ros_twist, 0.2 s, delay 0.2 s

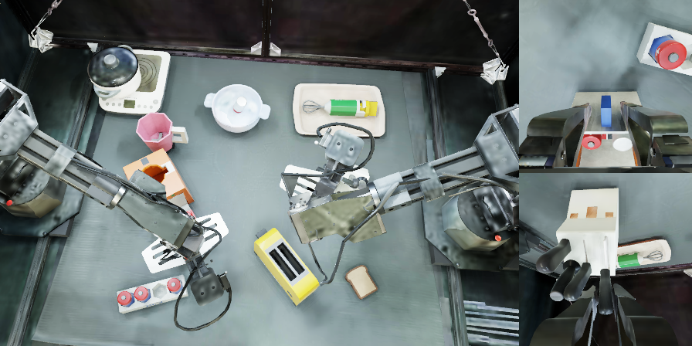R 14 -155 173, 65 -33 -68, 42 91 -5, 11. L -101 117 62, 12 8 -99, -55 83 -1, 30. Camera -305 -25 877, 41 1 -91, 7 -100 2

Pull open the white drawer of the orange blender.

right_twist: {linear: {x: 0.013, y: -0.006, z: -0.020}, angular: {x: 0.00, y: 0.00, z: 0.00}}
right_gripper: {position: 0.000}
left_twist: {linear: {x: 0.000, y: 0.000, z: 0.000}, angular: {x: 0.00, y: 0.00, z: 0.00}}
left_gripper: {position: 0.030}
